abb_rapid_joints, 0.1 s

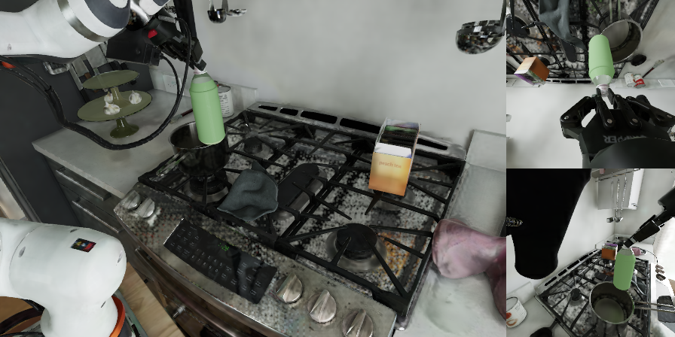R joints 35 -40 -4 -140 -24 136 32, 440 210 364, 63 10 -77, -19 98 -2, 21. Camera 49 -482 589, 50 66 -56, 76 -65 -10
MoveAbsJ [35.3,-40.2,-4.2,-140.4,-24.1,136.3,31.7], vmax, fine, tool0;
g_MoveTo 21.1;

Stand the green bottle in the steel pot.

MoveAbsJ [37.1,-36.3,-3.1,-138.6,-23.0,139.3,32.1], vmax, fine, tool0;
g_MoveTo 0.0;
